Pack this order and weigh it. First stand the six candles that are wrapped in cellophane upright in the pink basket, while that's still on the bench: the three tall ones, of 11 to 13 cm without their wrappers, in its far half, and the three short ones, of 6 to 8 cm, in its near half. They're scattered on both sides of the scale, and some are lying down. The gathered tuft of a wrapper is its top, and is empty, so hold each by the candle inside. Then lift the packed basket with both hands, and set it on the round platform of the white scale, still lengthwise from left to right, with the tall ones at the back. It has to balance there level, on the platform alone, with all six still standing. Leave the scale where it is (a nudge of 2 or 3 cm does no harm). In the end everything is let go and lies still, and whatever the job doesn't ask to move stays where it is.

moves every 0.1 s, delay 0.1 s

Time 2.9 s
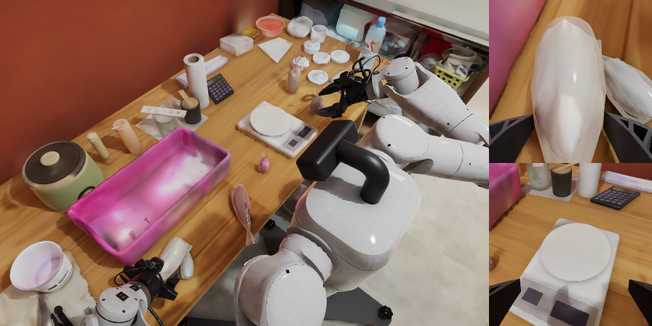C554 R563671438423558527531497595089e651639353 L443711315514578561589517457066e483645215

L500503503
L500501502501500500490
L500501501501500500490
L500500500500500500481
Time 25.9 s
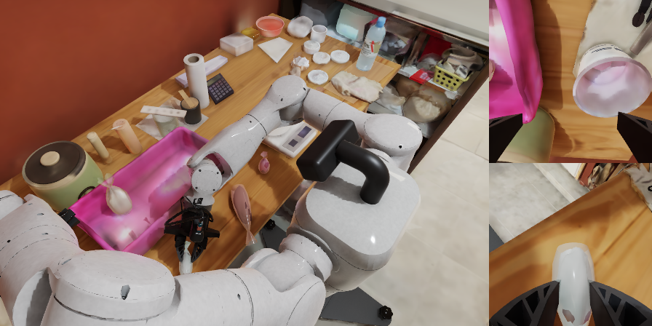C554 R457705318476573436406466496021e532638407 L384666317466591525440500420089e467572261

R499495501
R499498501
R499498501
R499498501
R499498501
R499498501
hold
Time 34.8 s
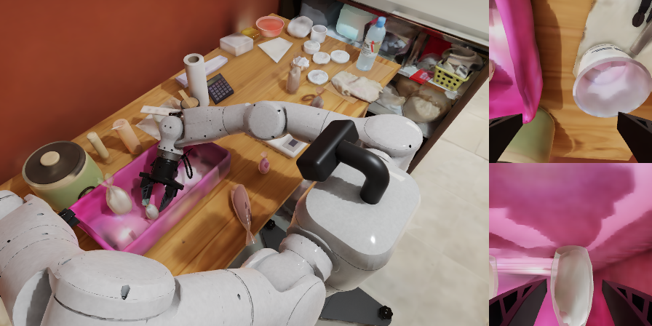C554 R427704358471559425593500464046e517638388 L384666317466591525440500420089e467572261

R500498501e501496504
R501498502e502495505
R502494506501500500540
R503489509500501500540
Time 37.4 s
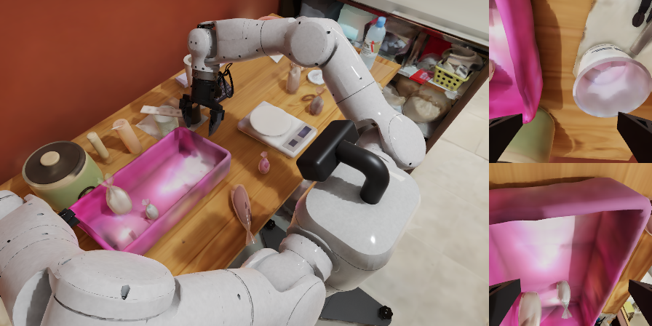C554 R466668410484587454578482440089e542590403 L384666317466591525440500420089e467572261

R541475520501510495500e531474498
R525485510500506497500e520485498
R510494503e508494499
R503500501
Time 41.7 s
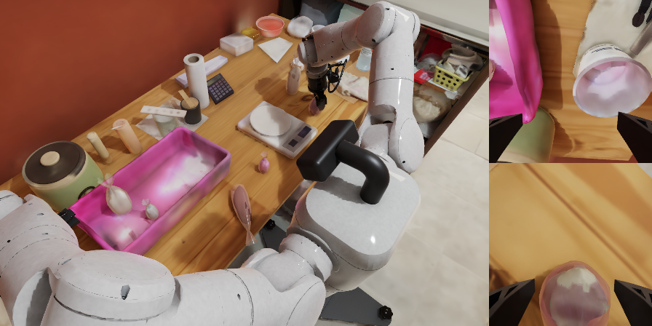C554 R576705475526597502506500400062e585592417 L384666317466591525440500420089e467572261

R499500500500500500481
R499500500500500500481
R499500501500500500481
R499500501500500500481
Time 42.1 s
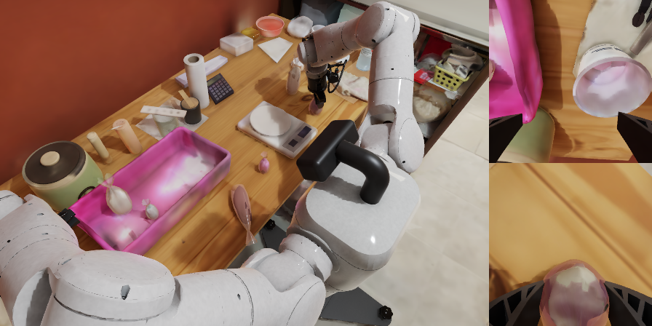C554 R575705475526597502506500400041e585592418 L384666317466591525440500420089e467572261

R500500500500500500481
R500500499500500500490
R500500499500500500490
R500494500500500500490
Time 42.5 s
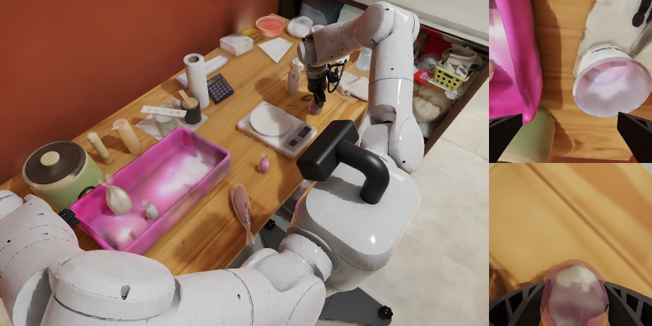C554 R575705475526597502506500400040e585592417 L384666317466591525440500420089e467572261

R500488500
R500486501
R501486501
R502485500
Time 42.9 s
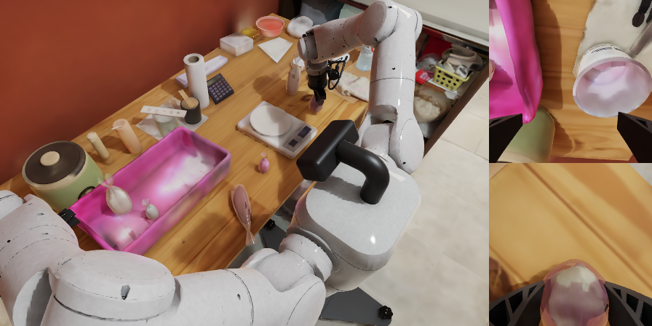C554 R575701475526597501506500400040e585590416 L384666317466591525440500420089e467572261

R501484501
R501485501
R501492501
R502497501
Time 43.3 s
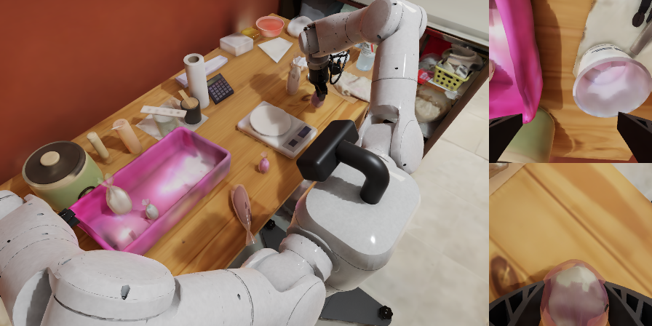C554 R575696475526597501506500400040e586587414 L384666317466591525440500420089e467572261

hold
hold
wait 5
R492497502501497500490e497499499
R471488508503489502490e490495497
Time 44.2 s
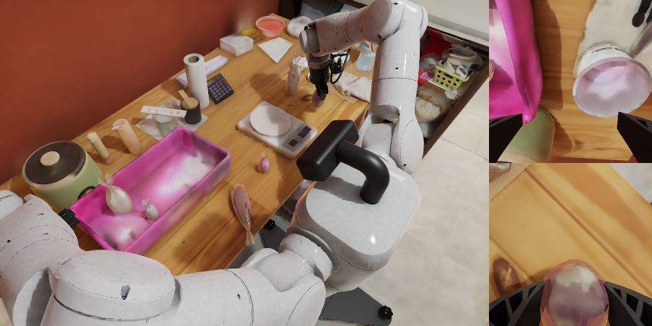C554 R575695475526597502507500400040e585586414 L384666317466591525440500420089e467572261

R440477513505478504490e479490494
R411466512508467504490e469486490
R386459501509458503490e461484485
R366457481509451503490e455485480
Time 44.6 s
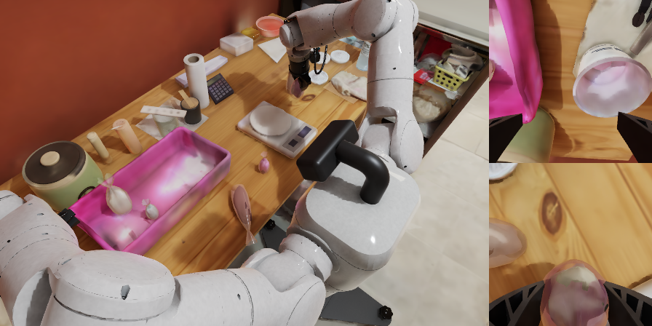C554 R548684479518597518543509410040e576582411 L384666317466591525440500420089e467572261

R355461455507446502490e450486475
R354468426506442499490e448490471
R363478400504441497490e448494467
R423491433501466498490e469498479
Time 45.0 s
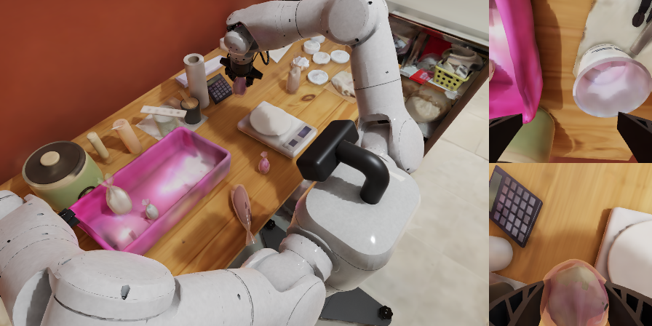C554 R490669458495594533595515471040e557577401 L384666317466591525440500420089e467572261

R436497424501467497490e472500478
R427501391501453494490e464502470
R446502413500467497490e474501477
R465506421500472496490e478503479
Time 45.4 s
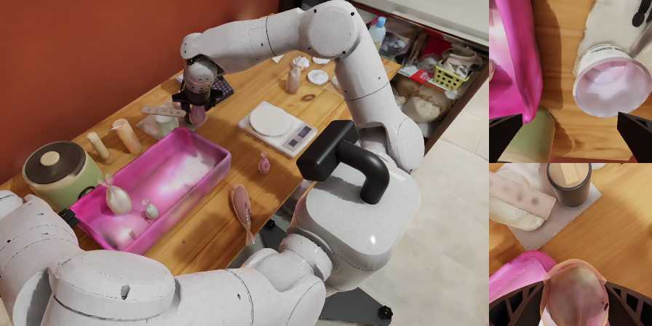C554 R460668422483594528596509527040e542577390 L384666317466591525440500420089e467572261

R467510401500463493490e474506474
R471513386499461493490e473507470
R486510418499473495490e482506478
R494507451499485497490e489504487
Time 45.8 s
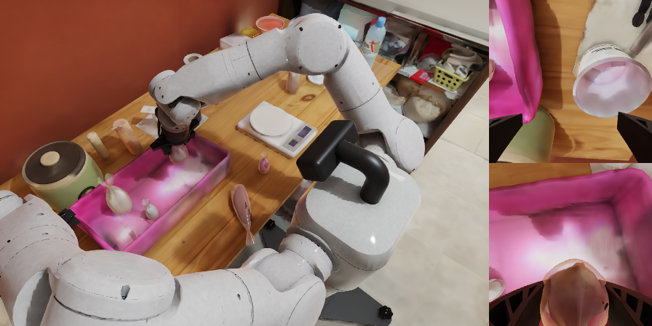C554 R449671385481596520573501568040e533579381 L384666317466591525440500420089e467572261

R497503480499494499490e495502495
R498500496
R498499499
hold
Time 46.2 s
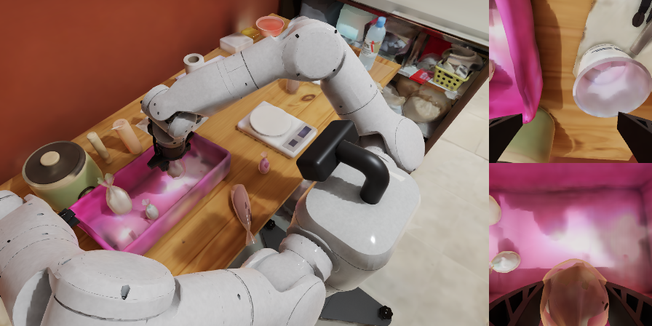C554 R448673377481597517566500575040e531580378 L384666317466591525440500420089e467572261

hold
R499501499
R499503499
R500508500
R500513501
R502516501
R502516500
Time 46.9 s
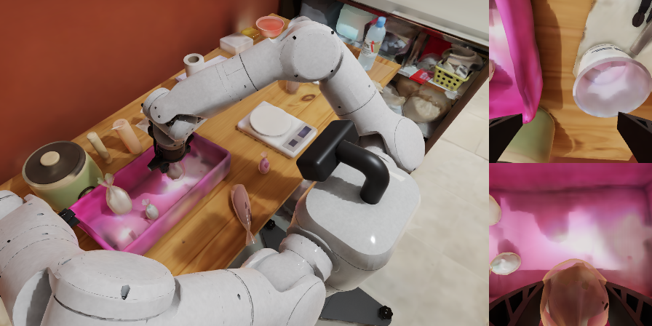C554 R447676377480597517566501575040e530581379 L384666317466591525440500420089e467572261

R501516500
R501516500e495509507
R502516500e496509508
R501515498
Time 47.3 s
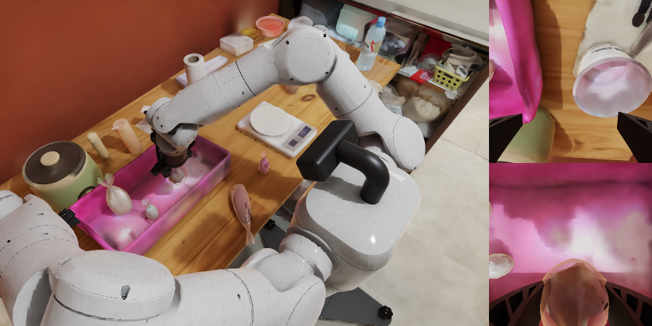C554 R448682377481597518566500575040e528583380 L384666317466591525440500420089e467572261

R501514499
R501515500
R501516500
R501516500
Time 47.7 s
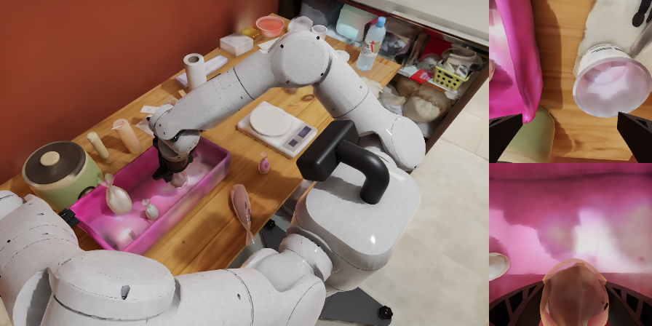C554 R447688377480597517566501575040e527586381 L384666317466591525440500420089e467572261

R501515501
R501515501
R501516500
R501515500
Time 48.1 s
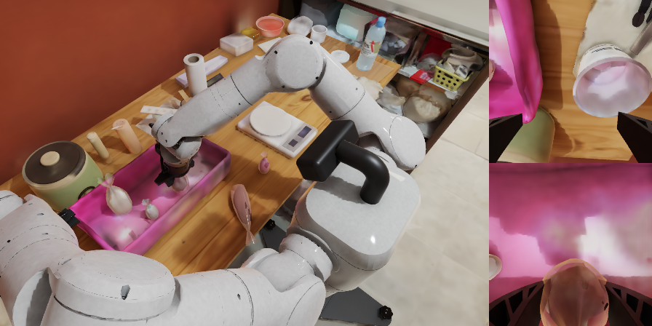C554 R448694377480597517566500575040e525589381 L384666317466591525440500420089e467572261

R501515500
R500515501
R500513501
R500510501
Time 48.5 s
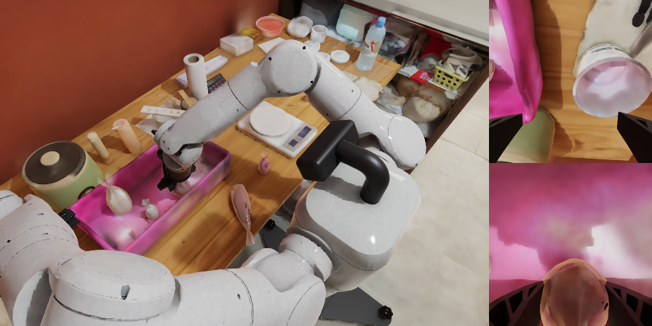C554 R448700377481597517566500575040e523592381 L384666317466591525440500420089e467572261

R500507501
R500506501
R500504501
R500503500
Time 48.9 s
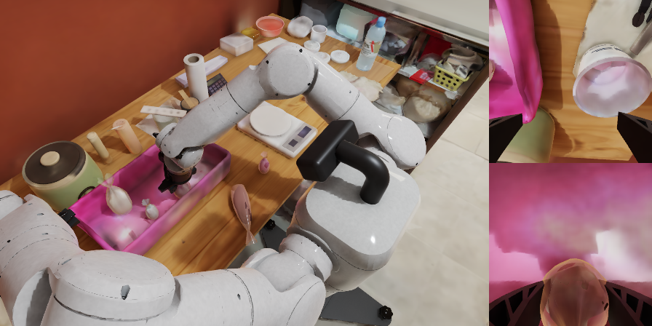C554 R448702377481597517566500575040e522593381 L384666317466591525440500420089e467572261

R500502500501500500526
R500502500500500500526
R500501501500500500517
hold
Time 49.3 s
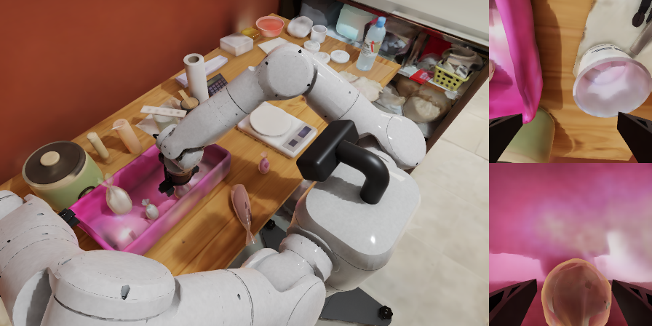C554 R448703377481597517566500575064e522594381 L384666317466591525440500420089e467572261

hold
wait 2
R501495500
R501488499
R502486498
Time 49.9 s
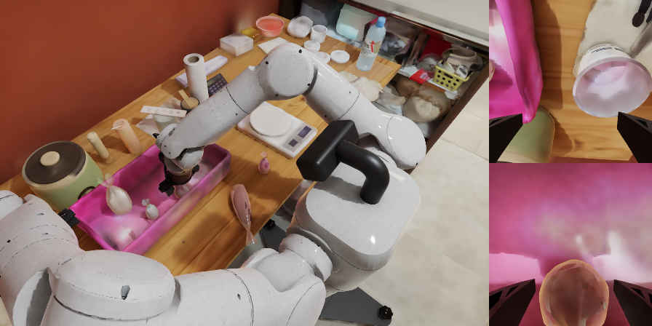C554 R448702377481597517566500575065e522593381 L384666317466591525440500420089e467572261

R502486496500500500525
R503486496500500500525
R501485496499500500513
R502485497
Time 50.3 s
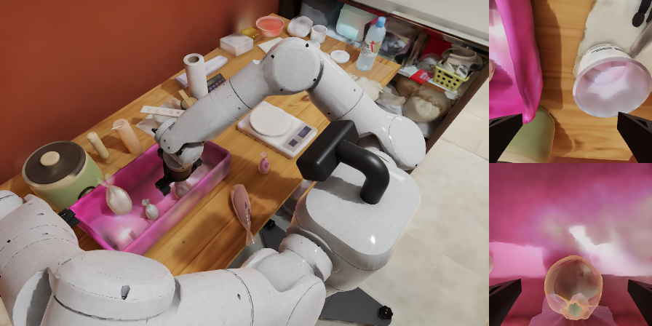C554 R449696377481597518566500575089e524590381 L384666317466591525440500420089e467572261

R501484498
R501484498
R501485498
R500485497
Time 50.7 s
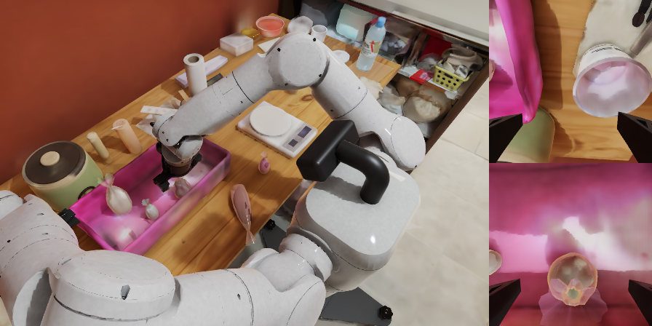C554 R449690376481597517566500575089e526587381 L384666317466591525440500420089e467572261

R500485498
R500484498
R500483499
R499484498
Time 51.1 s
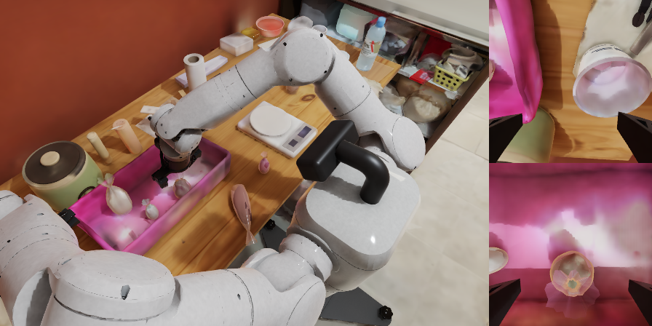C554 R449685376481597517566500575089e528584381 L384666317466591525440500420089e467572261

R499484498
R499484498
R499484499
R499484499
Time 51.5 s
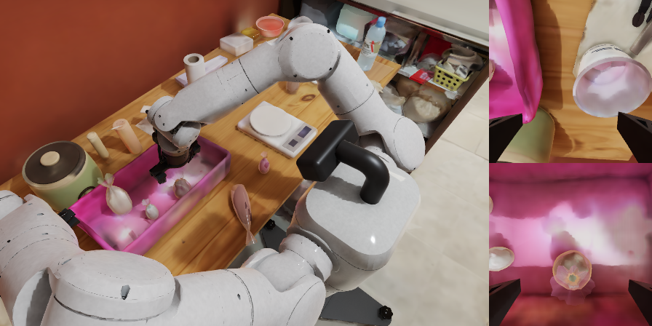C554 R449679376481597517566500575089e530582380 L384666317466591525440500420089e467572261

R499483499
R499483498
R499489498
R499496498
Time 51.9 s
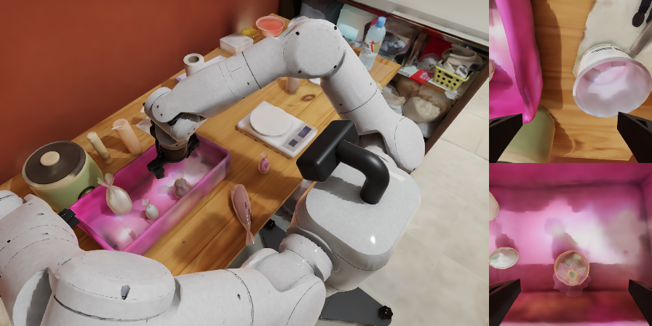C554 R449674376481597517566500575089e532580380 L384666317466591525440500420089e467572261

hold
R500499499
hold
R500499499
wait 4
R504499506501501500500e504497502
R517499524501505499500e513493510
R535500546501511498500e525488520
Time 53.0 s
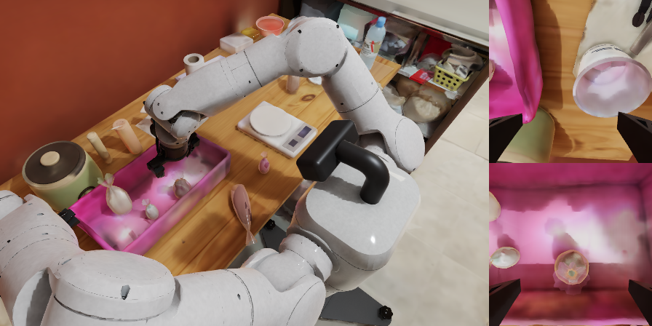C554 R451673378481597517567500574089e534579381 L384666317466591525440500420089e467572261

R553503561500516497500e537486528
R569507561498518496500e547486532
R581512553496519495500e555489533
R587517537493519495500e559494531
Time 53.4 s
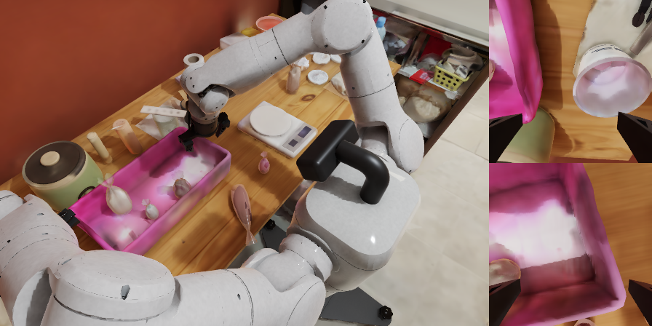C554 R474674400490598519582497557089e550574392 L384666317466591525440500420089e467572261

R586521519491517495500e560499528
R578522502489515496500e557504524
R565521489489512497500e549508519
R548517484490508498500e538509513
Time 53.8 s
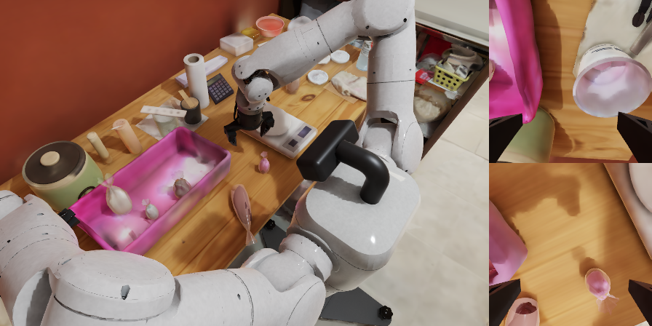C554 R507682405499600507593499537089e572573402 L384666317466591525440500420089e467572261

R528510487494504499500e522506508
R511504495e509503503
R503502500
R501501502
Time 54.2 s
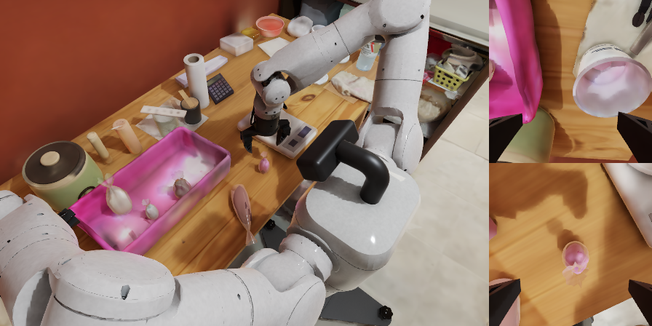C554 R517685401500600500595500532089e581576405 L384666317466591525440500420089e467572261

R501501501
R501501501
R501501501
R501501501
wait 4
R501506500500500500490
R501511500500500500490
R501514499499500500481
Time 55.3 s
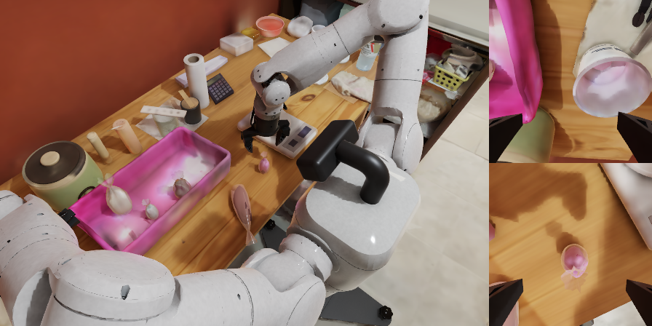C554 R517687402500600501595500532083e581576406 L384666317466591525440500420089e467572261

R501514499499500500481
R501515499500500499487
R501515499500500499495
R501514499
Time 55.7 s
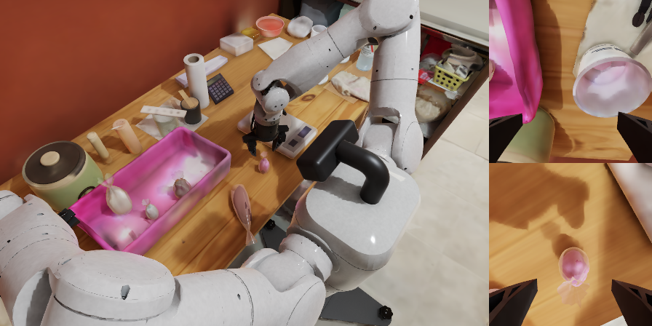C554 R517693402500600500595500532061e578578407 L384666317466591525440500420089e467572261

R500514499
R500514499
R500514500
R500514500
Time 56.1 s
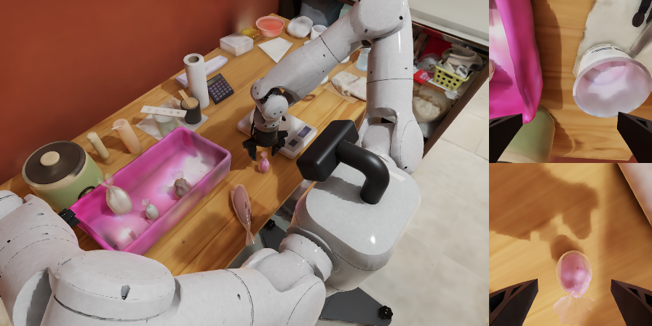C554 R517699401500600500595500532061e574580409 L384666317466591525440500420089e467572261

R500514500
R500514500
R500514500e487501498
R500511500e488499497
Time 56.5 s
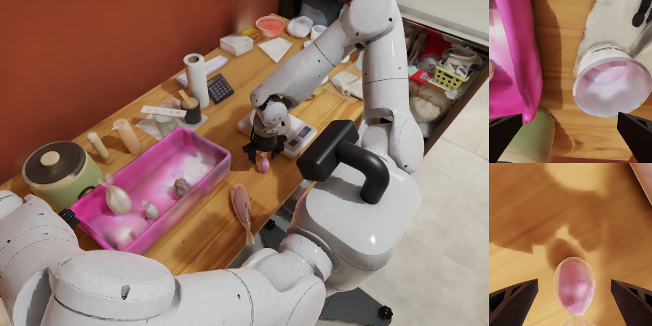C554 R517705401500600500595500532061e571583411 L384666317466591525440500420089e467572261

R501509501
R500506500
R499504500
R499502500500500501490
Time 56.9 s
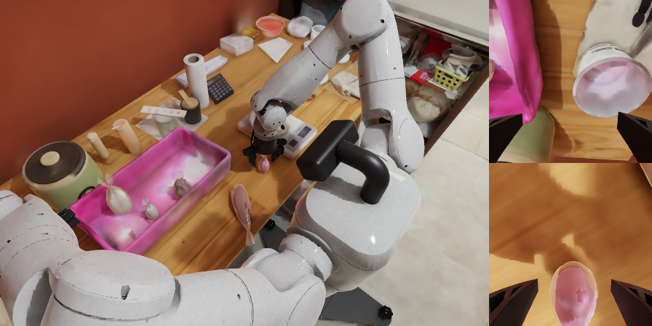C554 R517708401500600500595500532061e568583410 L384666317466591525440500420089e467572261

R499501500500500501490e496497497
R500500499500500500481e496497496
R500499500500499500481
R499499499500500500481
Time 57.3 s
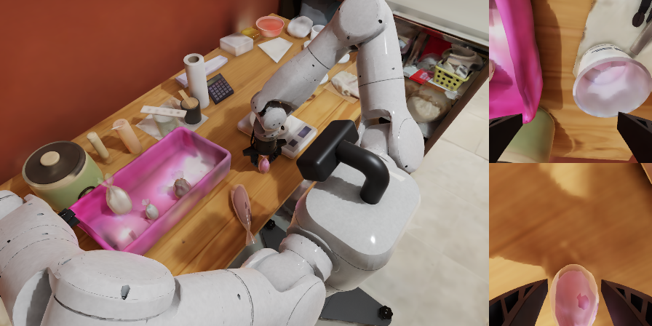C554 R517709402500600500595500532040e567583410 L384666317466591525440500420089e467572261

R499499499500500500481
R499499499500500500481
R499499500500500500483
R499499500500500500484
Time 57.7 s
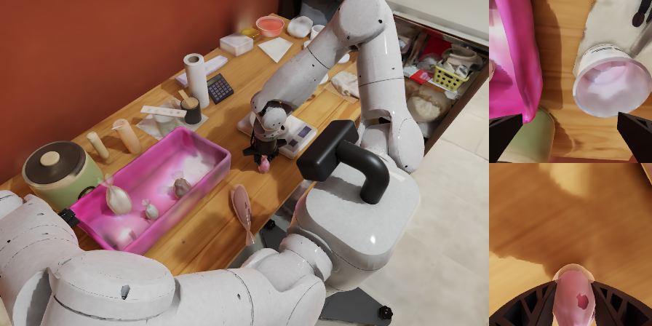C554 R517708401500600500595500531023e567583410 L384666317466591525440500420089e467572261

R500500500500500500490
R500500500500500500490
R500498500500500500490
R500497500
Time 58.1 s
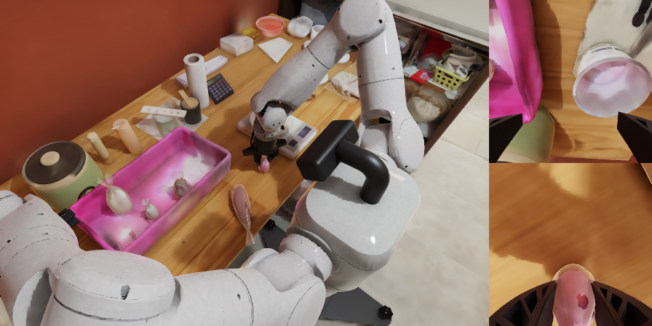C554 R517708401500600500595500531023e567582410 L384666317466591525440500420089e467572261

R500492500
R500488499
R499486499
R500486499e506490492
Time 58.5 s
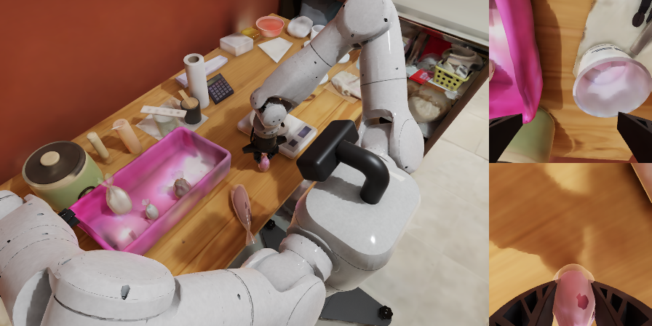C554 R517704402500600501595499532023e568580408 L384666317466591525440500420089e467572261

R500486499e506490492
R502487501
R502487500
R502487500
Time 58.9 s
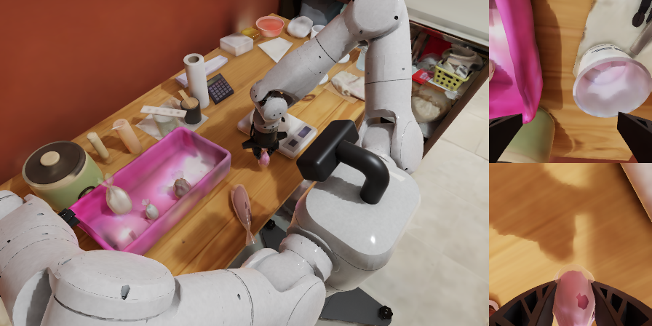C554 R517698401500600500595500532023e571577405 L384666317466591525440500420089e467572261

R501487500
R500486500
R500486499
R500486500
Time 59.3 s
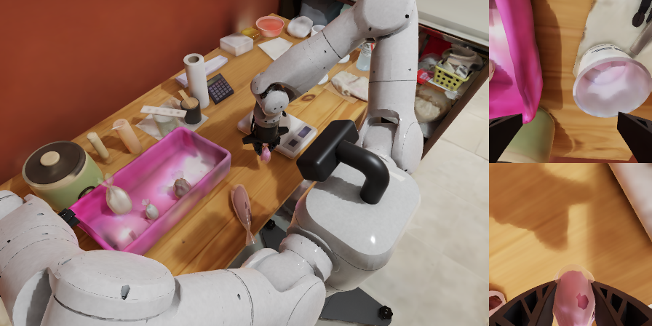C554 R517693402500600500595499532023e574574403 L384666317466591525440500420089e467572261

R500486499
R499486499
R499486500
R499486501
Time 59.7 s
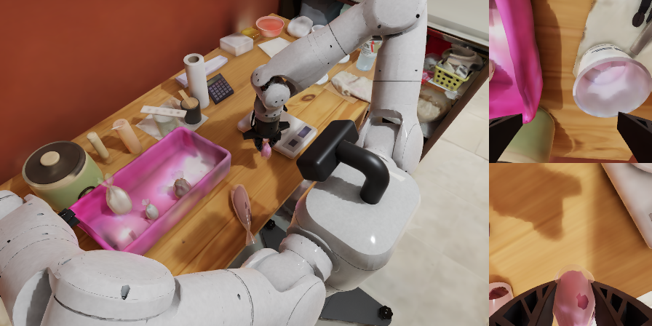C554 R517687401501600500595499532023e578572401 L384666317466591525440500420089e467572261

R499486500
R499485500
R499485501
R499486501
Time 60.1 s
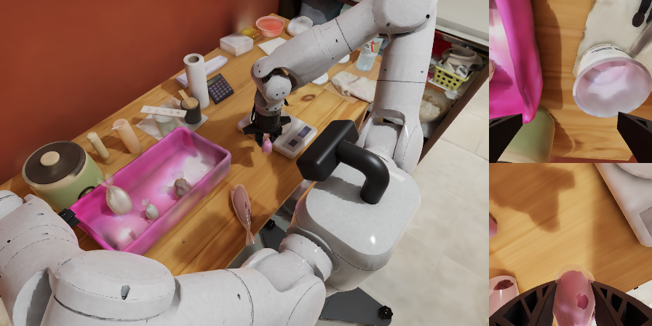C554 R517681401501600500595499532023e581571399 L384666317466591525440500420089e467572261

R499492500
R498497500
hold
hold
